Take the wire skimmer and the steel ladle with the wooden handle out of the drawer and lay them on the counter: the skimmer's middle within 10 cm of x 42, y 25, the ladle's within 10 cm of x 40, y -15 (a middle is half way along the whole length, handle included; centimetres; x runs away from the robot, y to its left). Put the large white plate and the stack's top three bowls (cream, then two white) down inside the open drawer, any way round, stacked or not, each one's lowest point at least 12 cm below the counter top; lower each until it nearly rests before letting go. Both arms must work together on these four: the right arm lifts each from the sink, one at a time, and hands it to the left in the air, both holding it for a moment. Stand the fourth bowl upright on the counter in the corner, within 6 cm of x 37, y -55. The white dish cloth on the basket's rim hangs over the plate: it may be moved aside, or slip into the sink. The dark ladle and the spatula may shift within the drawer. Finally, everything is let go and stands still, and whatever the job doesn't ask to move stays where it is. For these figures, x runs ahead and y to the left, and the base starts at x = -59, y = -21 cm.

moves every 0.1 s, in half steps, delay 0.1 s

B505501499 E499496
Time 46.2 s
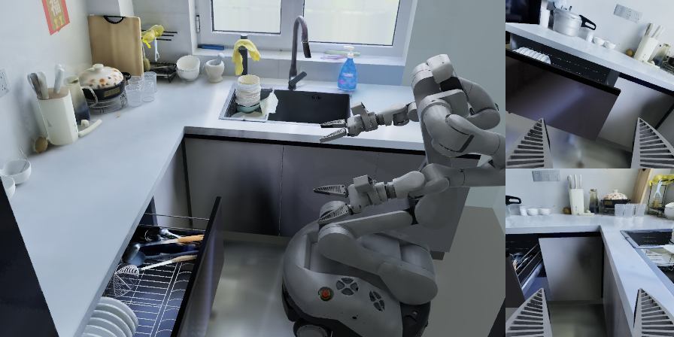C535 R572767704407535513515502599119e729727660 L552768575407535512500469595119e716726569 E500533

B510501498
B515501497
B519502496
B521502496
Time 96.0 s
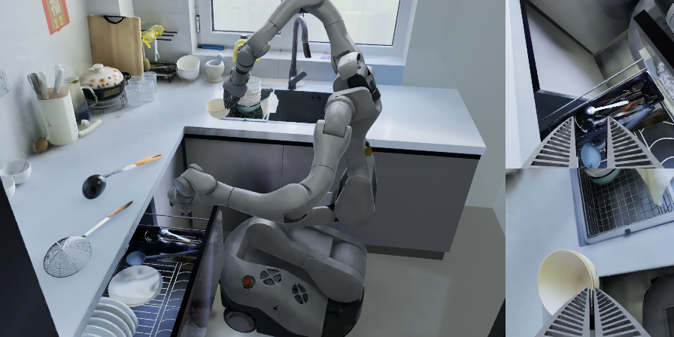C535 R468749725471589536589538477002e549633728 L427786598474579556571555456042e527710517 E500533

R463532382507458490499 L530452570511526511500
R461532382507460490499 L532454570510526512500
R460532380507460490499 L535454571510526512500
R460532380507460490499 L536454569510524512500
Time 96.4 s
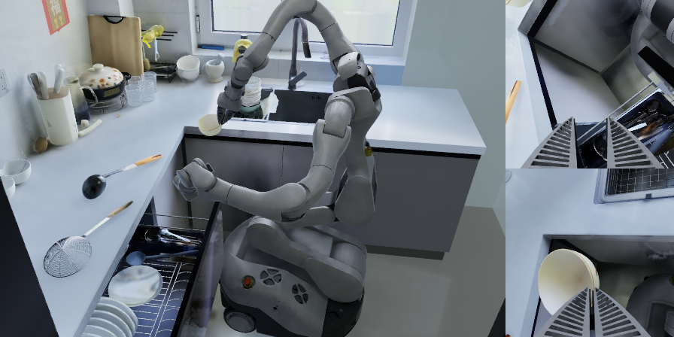C535 R461755701469589532595531505002e539634716 L433778611479572566559563449042e526710518 E500533

R462534378506460490499 L534456563509522510500
R461534376506460490499 L533460559509522510500
R465532383506462492499 L529466550507520509500
R467530391506464492499 L527470544506516507500e488488503
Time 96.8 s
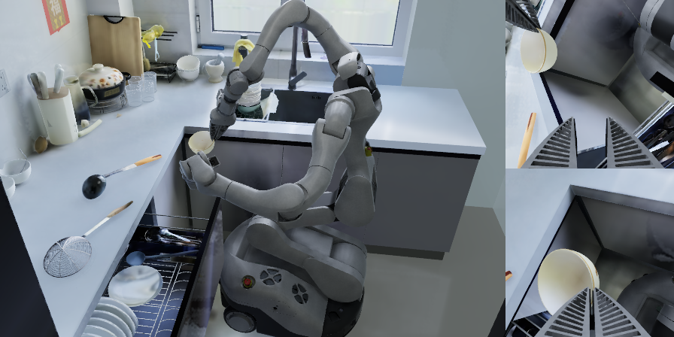C535 R454761677467591527592523532002e530639702 L439770622484568572547569445042e524712519 E500533

R472524408504470493499 L522472535506514507500e490484501
R476520422503474495499 L515474525504512507500
R482514445501482498499e481528483 L512482520504508505500
R487508460501488498499e485526492 L511486518503506503500
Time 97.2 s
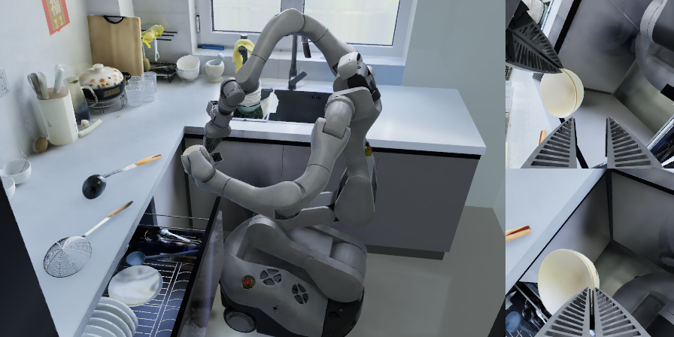C535 R450766659467591523584518551002e525644693 L442766629488565575539573444042e522710520 E500533

R491504484 L510492512
R492500492 L506496507
R495498495 L505498505
R495498495 L505498505
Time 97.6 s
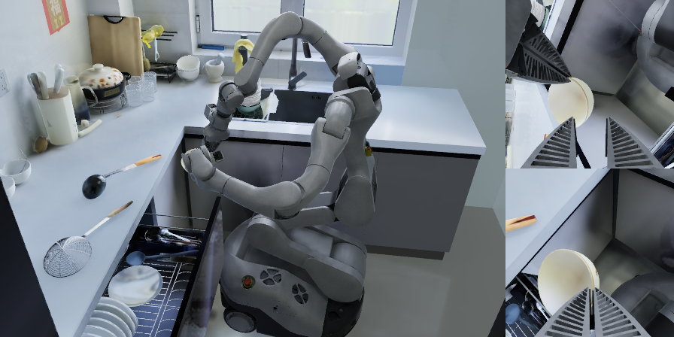C535 R449767657468592523584516552002e524647692 L443765630488564576538573444042e522711520 E500533

R495498495 L504498505
R495498495 L503498503
R495498495
R495498497
R496498499
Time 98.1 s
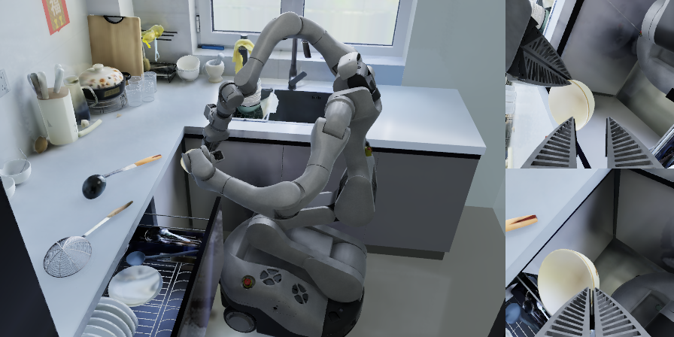C535 R449767657467592523583517553002e524647692 L443765630489564576538574444042e522711520 E500533

hold
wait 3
L496506509498506499500
L493514519496510499500
L484506532496514501500
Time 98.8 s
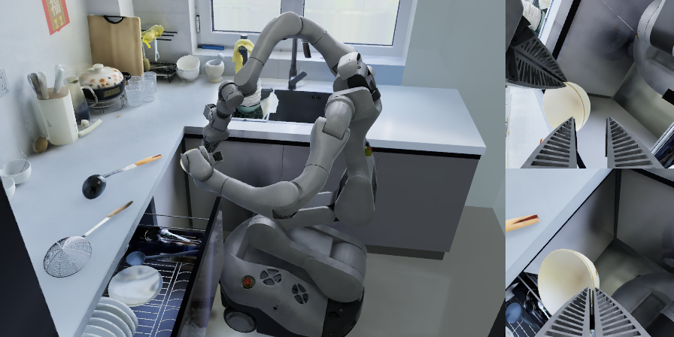C535 R449767657467592523583517553002e524647692 L444767631492566575537572441042e519711522 E500533

L483510536496516499500e439494542
L481504535498512501500e446482536
L475492528499508504500
L483506530499506502500
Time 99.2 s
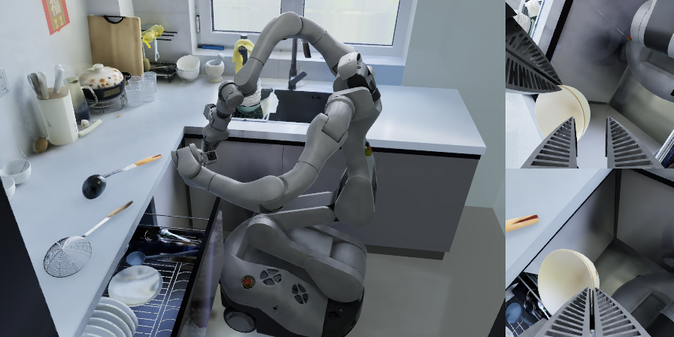C535 R449767657467592523583517553002e524647692 L442771637500568573532569435042e510712529 E500533

L491516534500506500500
L496518530e480488516
L499516525e487482506
L487500506499498504460
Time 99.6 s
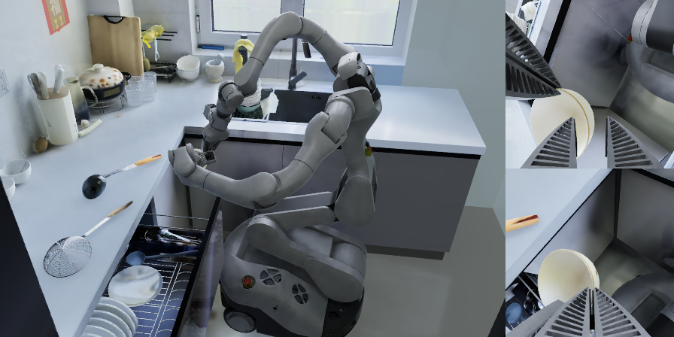C535 R449767657467592523583517553002e524647692 L442776643503568573530569434042e505712534 E500533

L492498502499498502460
L496500499500498500479
L497500497
L497500497
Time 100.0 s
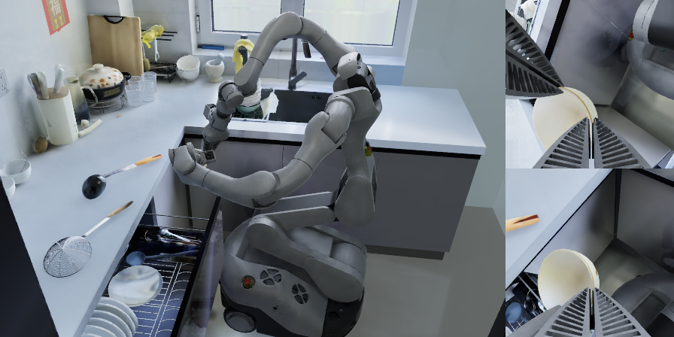C535 R448767656467592522583517553002e524647692 L441775644502568573529569434003e504711534 E500533

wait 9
R502500501500500500540
R502500501500500500540
R502500499500500500528
R500500500500500500506
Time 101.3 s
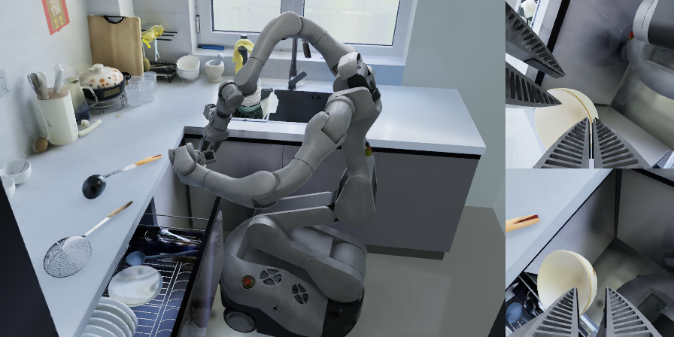C535 R449767657467592522583517553039e524647692 L441775643502568573530569434003e504711534 E500533

hold
hold
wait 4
R505488496
R510474493
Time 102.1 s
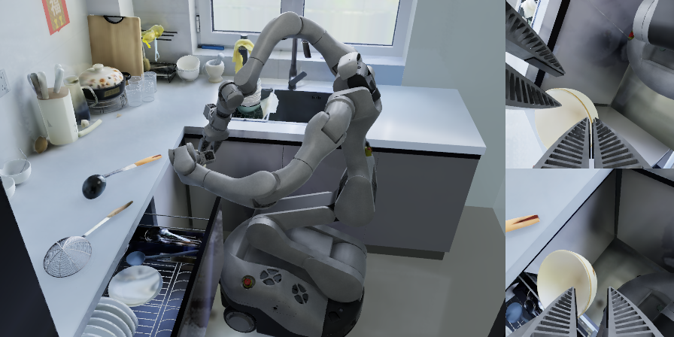C535 R448766657467592523583517553042e524646692 L441775643502568573530569434003e505711534 E500533

R521456494500502500500 L503506487498496499498
R525444501498506501500 L503510474496492499498
R524450525497512503488 L510522445491482496498e540466451
R523462544495518504488 L515534421486474496498e557454438
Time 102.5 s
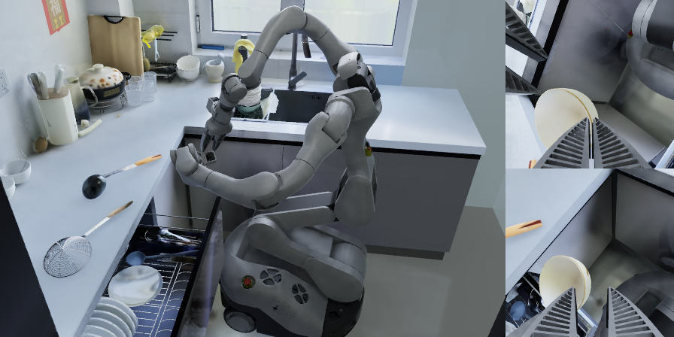C535 R452758657467592523584518551039e528641694 L441776640499570572533568435003e508709530 E500533

R523476575491528505495 L515544392481468493498
R523484597490534507500 L520554380480466489498
R527488619488540508500 L516558381480468487498
R528486623488542508500 L514556386481470485498
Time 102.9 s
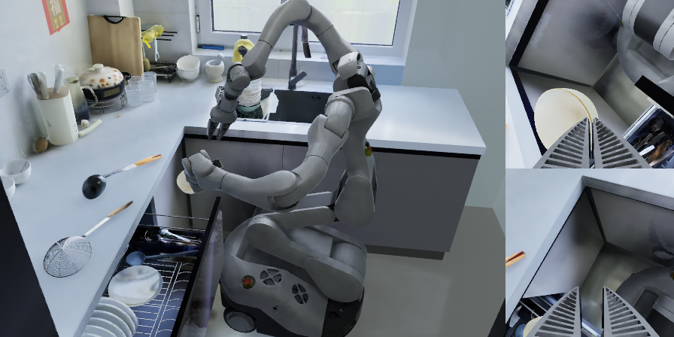C535 R458754676468592524593525528029e534636707 L443785618487578561553557438003e520698519 E500533

R529486627488544510500 L503552393483472482498e530480488
R529486625486544510500 L493550394484472482498e521504492
R531488624486542508500 L493566402486472481498
R528488623486542508500 L484562407486470485498
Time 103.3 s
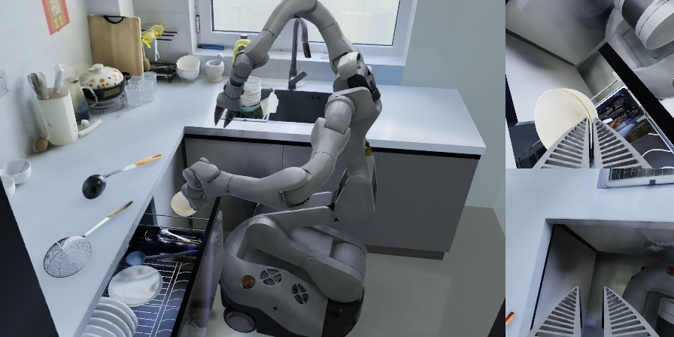C535 R463752699470592526595531501029e542635722 L441792600484585550568546443003e524693517 E500533

R528488623486544510500 L462544417486470494498
R530486622486544510500 L453540422485470498498e506532498
R530486622486542508500 L446538428486470502498e506546498
R528486621486542508500 L457554435490468501498
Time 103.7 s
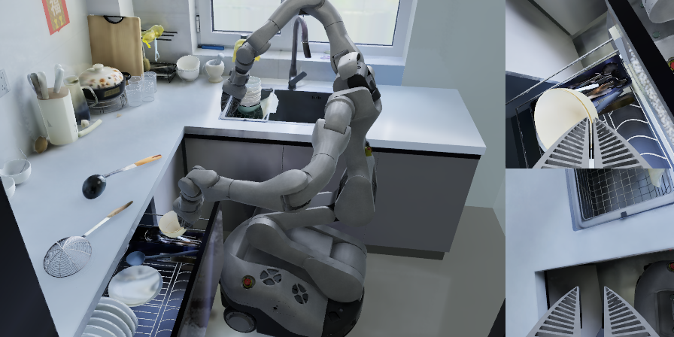C535 R469750725472592527589535470029e554638737 L431800582477590537580539455003e525696517 E500533

R525486620486544510500 L453552436490470503498
R526486622486544510500 L443544437489472505498
R528486621488544510500 L441540438490474507498e494558510
R528484623490542509500 L440538440492476508498e494560514
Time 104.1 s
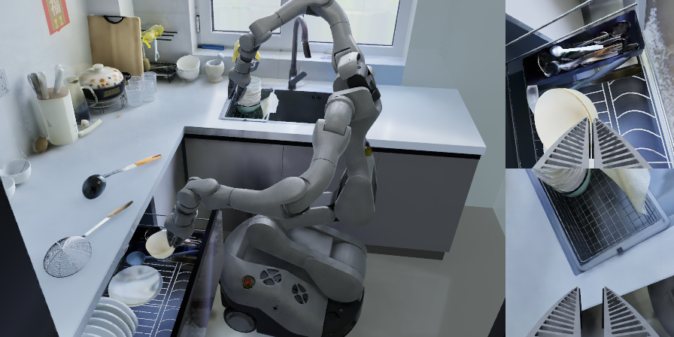C535 R475748750475593527573536442029e566643747 L421810568467592523587539469003e524704518 E500533

R534484621494542508495 L455556444495478504498
R540484620496542507495 L451554443493478506498
R549486617502540506500 L446538449494480508498
R555488615505540505500 L455534457495484505498
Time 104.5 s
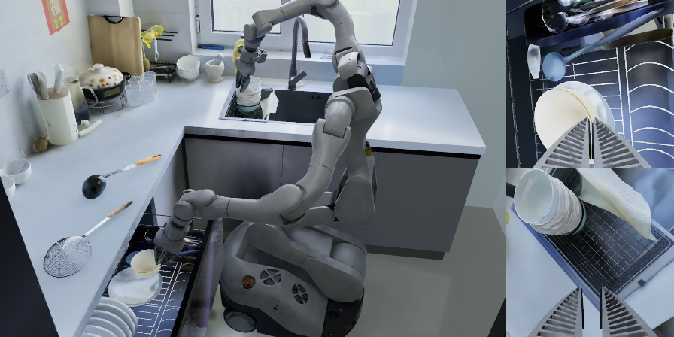C535 R483745775479593531551537423024e574647753 L410820555460591512589541480003e522714521 E500533

R554488605505538503500 L467522470497490505498
R553490599504536501500 L476512480499492504498
R544492583504530501500 L487506491
R538498568504524499500 L496502499
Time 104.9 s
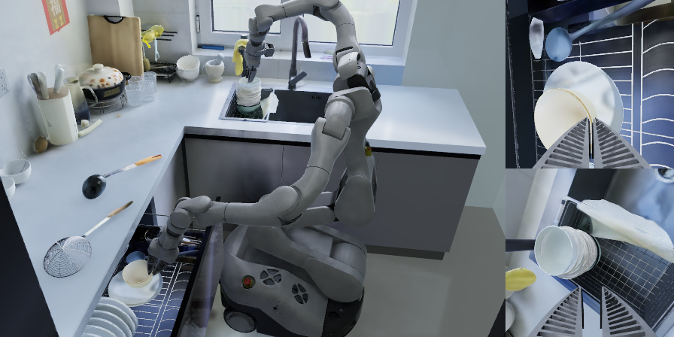C535 R494742798487591540527542414024e578650755 L405824548457590507589544486003e520717523 E500533

R529502546502516499500
R521502531502512499500
R511502516500506500500e497494497
R504504505e497492497
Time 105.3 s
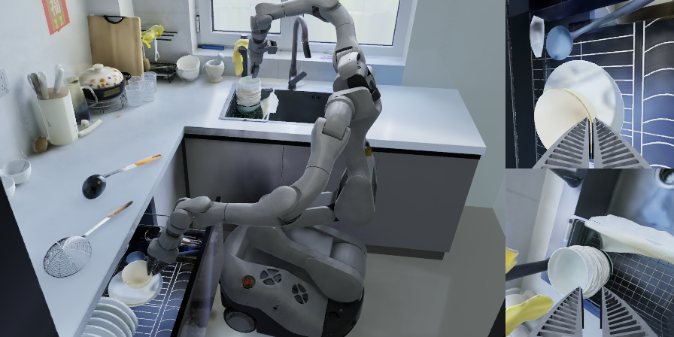C535 R499742805491590542520543412024e578651755 L405824549457590507589544487003e520717524 E500533

R494498500
R495498497
R495500497
R495502497
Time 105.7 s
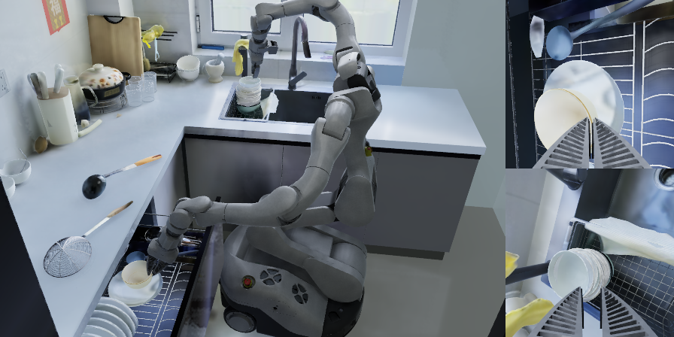C535 R499742805491590542520543412024e578651755 L404824549457590507589544486003e520717524 E500533

hold
hold
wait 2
R500510506 L496510501500506500498
R499520513 L494520502501510502498
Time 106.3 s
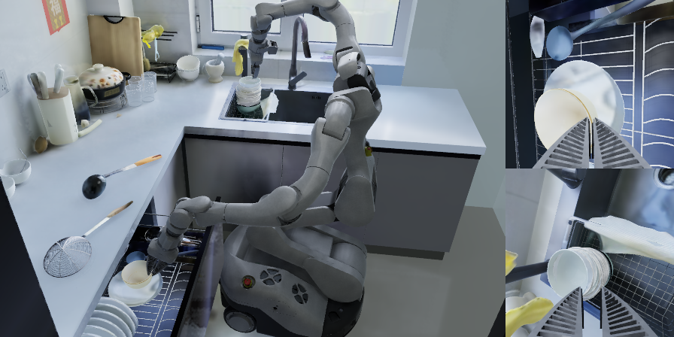C535 R498743805491590542520543412024e578651755 L404825549457590507589544486003e520718524 E500533

R501538525 L491530505501512504498
R501552535 L493536504502514506498
R503554532 L495536504501510504498
R502548529501500498500 L499532502
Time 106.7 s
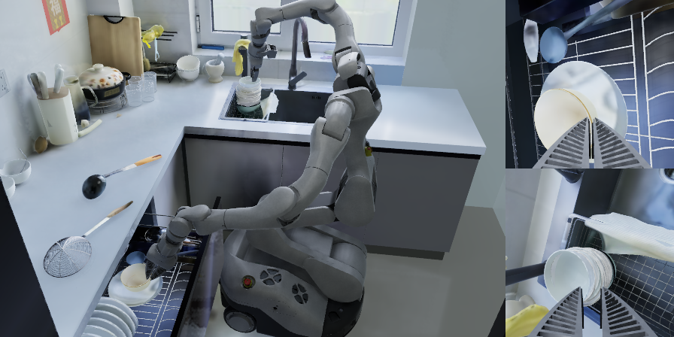C535 R498750809490590542520543412024e577654756 L403831549455589511586546479003e518719525 E500533

R501542525 L499526504
R500540523 L501524504
R500532516e496532509 L501514504500502500540
R500524515e499532511 L501506504500502500540
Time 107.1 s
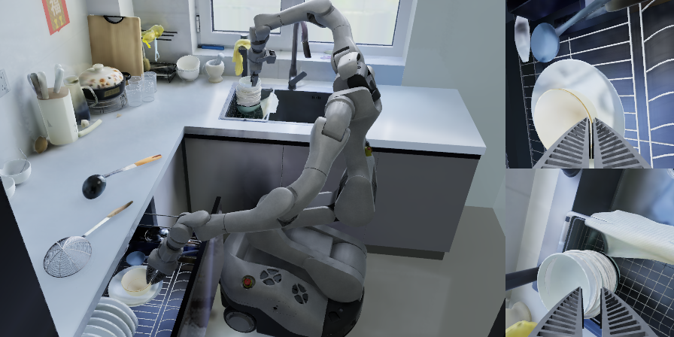C535 R497757814491590542520543412024e575658757 L402836549455588511586547479008e517722527 E500533

R508518506499502498477 L501502504502502499528
R509510502499502498477 L505502503502502499506
R504502501500500500494 L503502503
R504500501 L505502503
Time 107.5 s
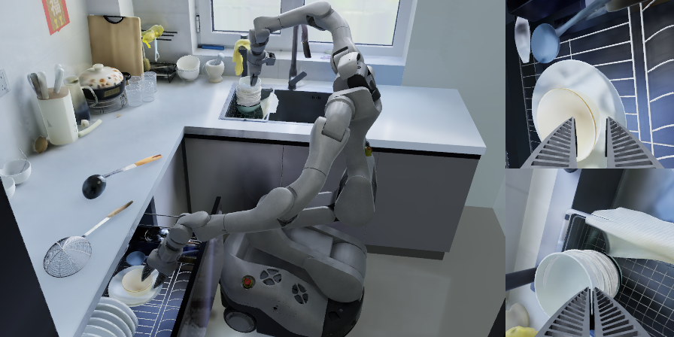C535 R497760815491590542520544412002e575662758 L402836549454588512585547478041e517722527 E500533

R504500501
R504500501
L506490498
L510480497
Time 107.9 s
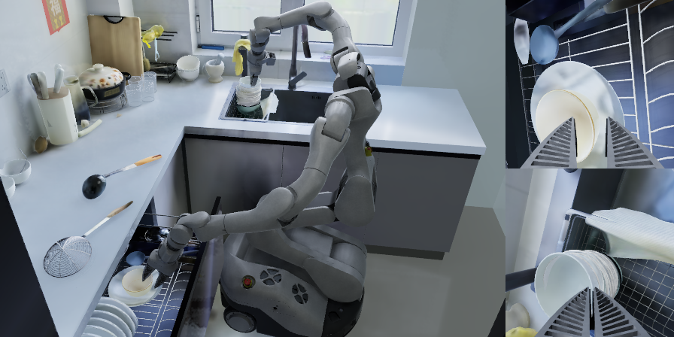C535 R497760815490590542520544412002e575662758 L402836549454588512585547478041e518721527 E500533

L518470491
L525464487
L529462484
L529464484
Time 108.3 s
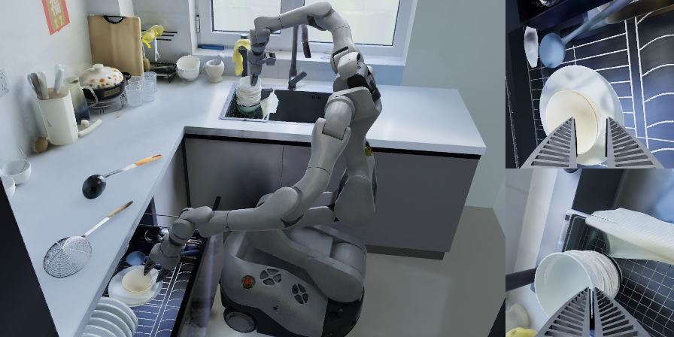C535 R497760815490590542520543412002e576662758 L405828550454588513585548478041e521718523 E500533

L523474485
L520484488
L512494490
L506500492e506508498
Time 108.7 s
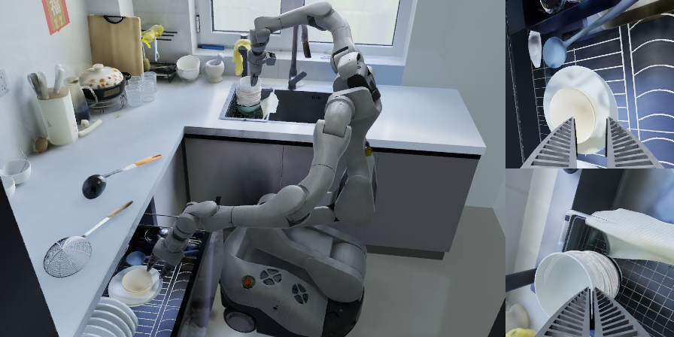C535 R497760815491590542520543412002e576662759 L409823548454588513585548478041e525713519 E500533

L503502495e504510501
L506508500
L504506499
L503504497
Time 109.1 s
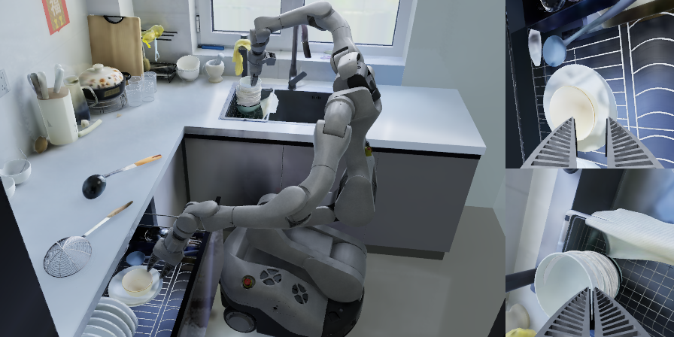C535 R497760815491590542520543412002e576662758 L409823548454588512585547478041e526714519 E500533

hold
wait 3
R500486500 L501498504
R500472500 L503492510501502498500
R498448501 L505484519503504497500
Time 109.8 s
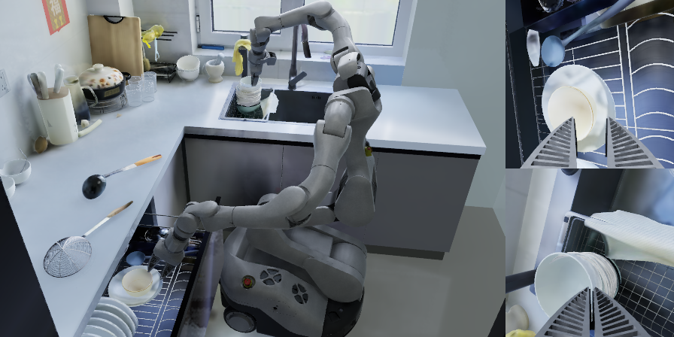C535 R498759815491590542520543412002e576661758 L410823548455588512586547478041e526714519 E500533

R501432502 L506474527506506498500
R497428497 L510466537508508498500
R494432493 L516466541507510496500e507502496
R487448477504494499499 L516464543507510494500e508506498
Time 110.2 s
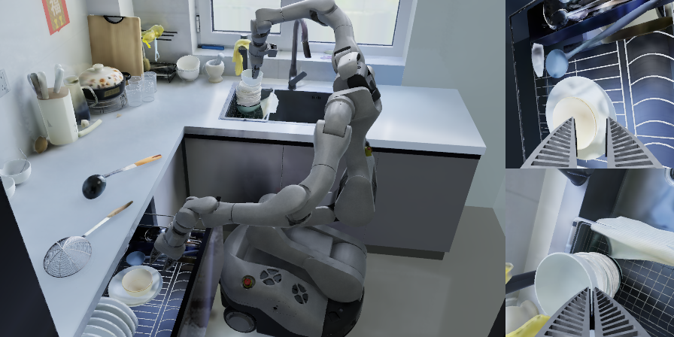C535 R499748814491591542520542412002e577656757 L411817553457589518586546476041e526712518 E500533

R481462464506490498499 L522470550509510493500
R466478431505480496499 L517464553509512495500
R456488409505470496499 L516460550509512495500
R448492390507464494499 L514456548509512495500
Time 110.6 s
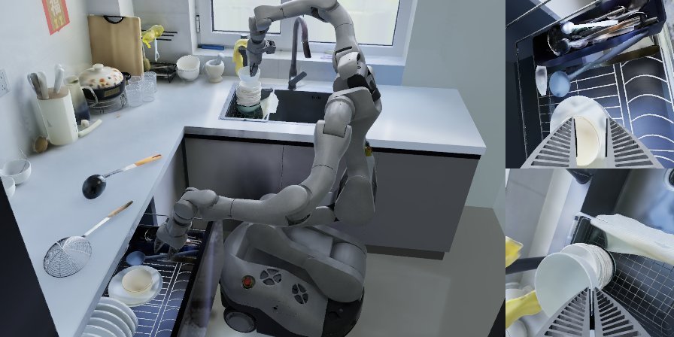C535 R495743804489590543530544416002e576651755 L415811562463589525586543473041e527712518 E500533

R447494384507464494499 L511456547510510497500
R448498382509464493499 L510456549510512499500
R452502381508464492499 L514458548508512500500
R454506380508462492499e456448454 L514458550508514500500
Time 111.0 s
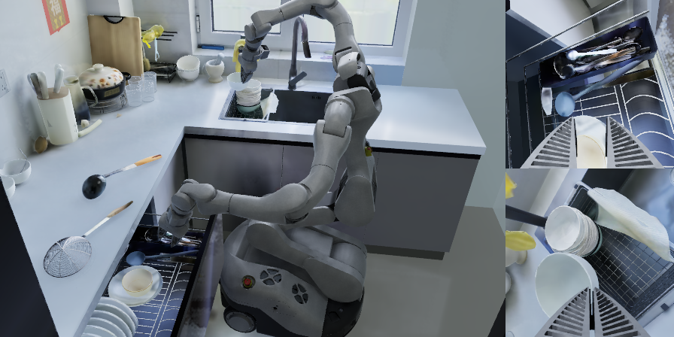C535 R485742780482588544552546428002e571646751 L418803571467588534585543470041e526710518 E500533

R454510380508462492499e453442445 L516460550508514500500
R449508379508460492499 L516456556511516503500
R449512377506458492499 L518454564512518505500
R460528374505458488499 L523460566510522506500
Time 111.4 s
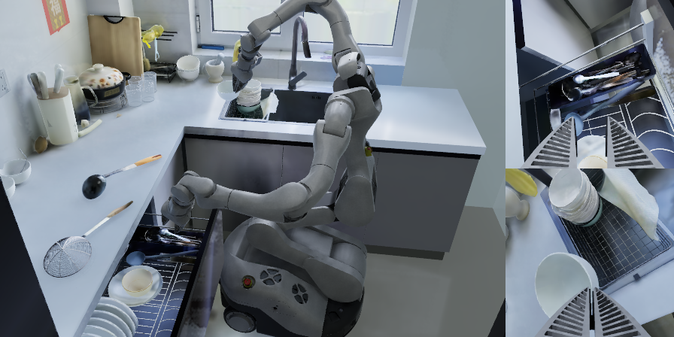C535 R477743757476587543571545446002e562637742 L421795582470585543581546464042e526709517 E500533

R460530374507458490499e441474440 L525458568512522507500
R462534373507458490499e440478434 L524454572513522509500
R462532372505458488499 L527460573513524509500
R464532371505458488499 L527460573513524511500
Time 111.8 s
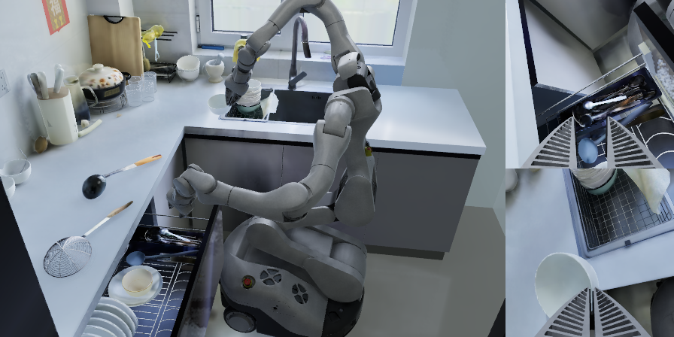C535 R469748732472587539586541471002e551633731 L426787595474580553573553456042e527709517 E500533

R464534373505460488499 L524454572513524511500
R464534371505460488499 L530454570511524511500
R464534371506458490499 L530454570511524511500
R464534371506458490499 L532454570511524511500
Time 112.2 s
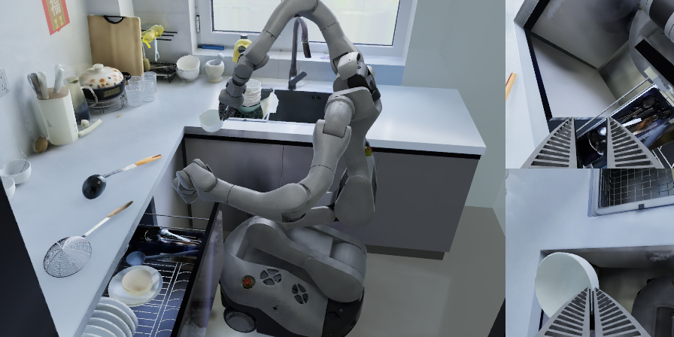C535 R463754708468588535594535497002e541634718 L432780608478574563561561450042e526711518 E500533

R466534370505460488499 L533454567510524512500e489494505
R465534369505458488499 L532456562509522510500e488490503
R465534367505458488499 L527458551507520510500
R471534373505462488499 L521462544507518510500
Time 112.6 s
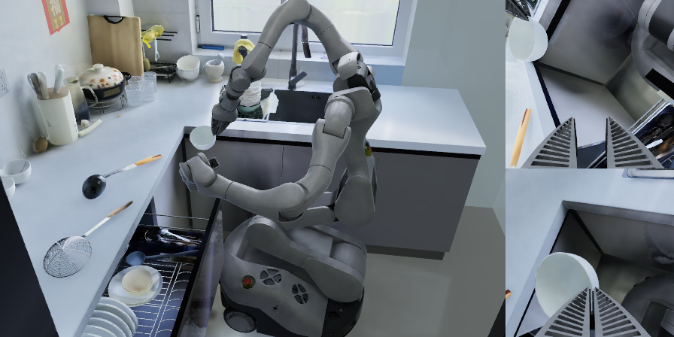C535 R455760684466589530593527525002e532637705 L438772620484569571549568445042e524711519 E500533

R472532379504464491499 L522468542507516509500
R478528398502468491499 L518474534504512507500
R482524414502474491499e473538470 L516478529504510505500
R488518437500482494499e479534483 L512484521503508503500e492488502
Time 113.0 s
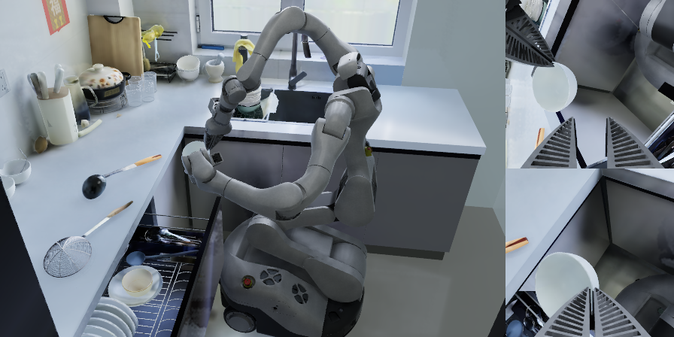C535 R449764663466591525585519548002e526643694 L442767628487565575539572443042e523711520 E500533

R495516452499488496499 L509488516503506503500e494486500
R498510471499494498499 L502486506
R500504479 L503492503
R502502485 L501496504
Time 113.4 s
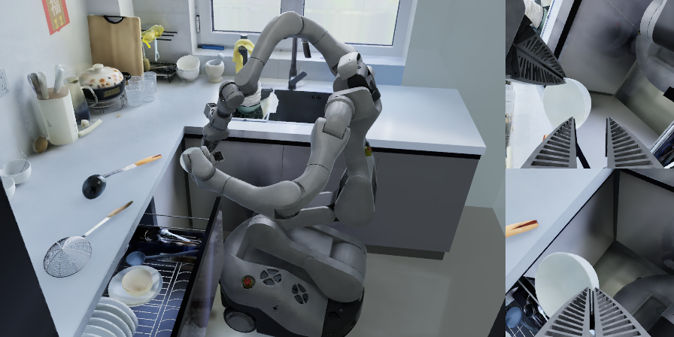C535 R448766658466591524584517552002e524646692 L443766629488565575537573443042e522710520 E500533

R501502487 L501496504
R501502487 L501496504
R501502487 L501496502
R501502489 L501496502
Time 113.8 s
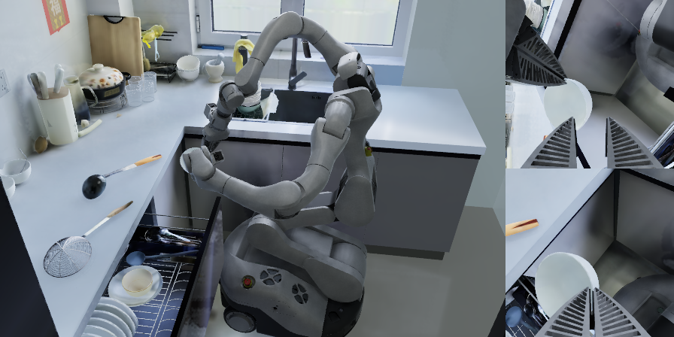C535 R448766658466591524583517552002e524646691 L443766630488565575537573443042e522710520 E500533

R500502494
hold
hold
hold
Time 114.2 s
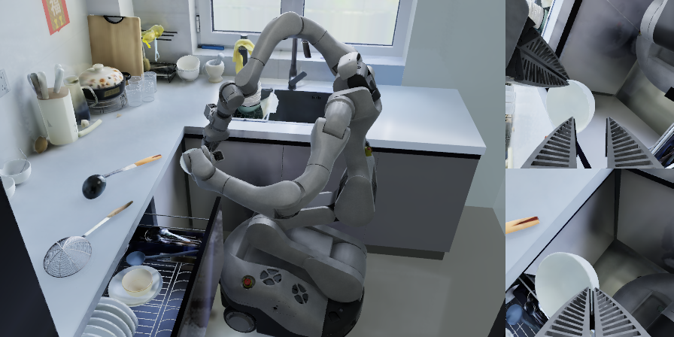C535 R449767657466591523583517553002e524646691 L444765630488564576537574443042e521710520 E500533

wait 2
L496506509498504499500
L493512519496508499500
L483508528494510502500
L483512534494512502500e450500535
L483510534497510503500e457490531
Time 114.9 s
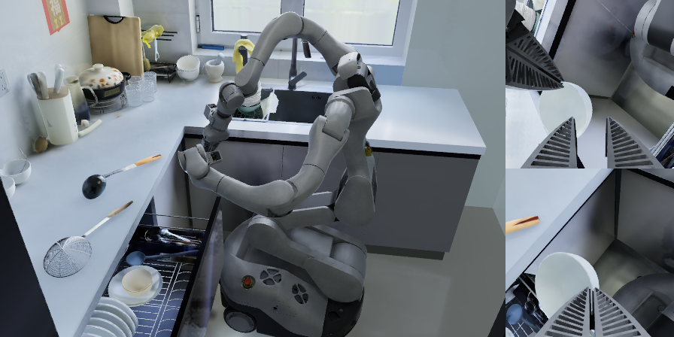C535 R449767657466591523583518553002e524646691 L443770634494568574535570438042e516712524 E500533

L477502527497506505500
L485510529
L492520531498504501500
L495522526e482494516
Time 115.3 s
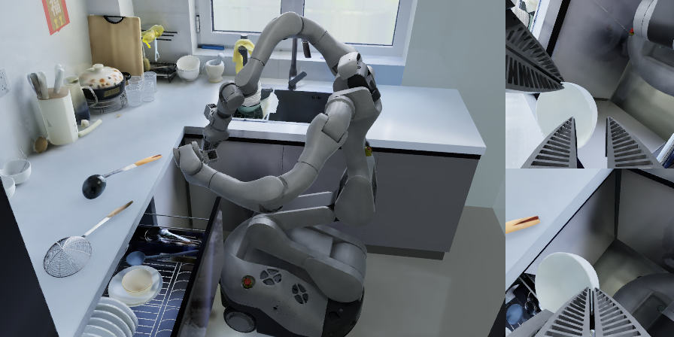C535 R449767657466591523583518553002e524646691 L441773639497569572531570435042e510712529 E500533

L496516522e486488508
L489500505499498502460
L492500500498498501460
L495502497500498500479
